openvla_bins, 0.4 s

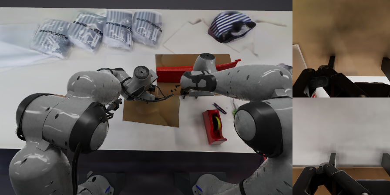R 289 -1 971, 0 57 82, -100 2 -1, 79. L -14 -47 989, 2 19 98, -99 -11 4, 80. Camera 902, 0 -38 -92

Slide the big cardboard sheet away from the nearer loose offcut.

137 113 135 128 128 128 229 128 127 127 128 128 128 229
